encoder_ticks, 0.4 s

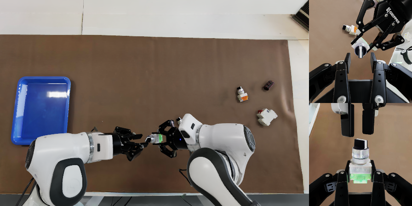R joints 46 -8 -14 -136 59 136 -103, 407 -18 178, -5 70 -71, 100 7 -1, 38. L joints -27 -17 -8 -140 -64 135 53, 402 35 223, 3 -73 -68, -67 -52 53, 40. Camera 454 2 875, 14 -2 -99, 0 -100 2
2574,1958,1886,501,2714,3598,875,38,1742,1859,1959,461,1324,3580,2648,40

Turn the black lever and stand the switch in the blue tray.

2574,1958,1886,501,2714,3598,875,0,1736,1891,1954,479,1313,3587,2653,40
